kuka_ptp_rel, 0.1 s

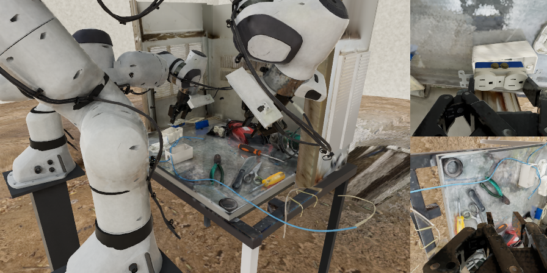R joints -21 -33 -11 -155 31 110 -43, 336 -359 275, 18 57 -80, 0 82 58, 32. L joints 93 -76 -97 -117 -57 109 -80, 534 242 98, -6 40 -91, -99 -16 0, 67. Camera -192 -783 520, 61 70 -37, 75 -66 0

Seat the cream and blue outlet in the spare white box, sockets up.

R: GRIP(32.2)
L: PTP_REL {A1 -0.04, A2 -0.08, A3 -0.18, A4 -0.83, A5 -0.16, A6 0.11, A7 -0.26}
L: GRIP(26.6)
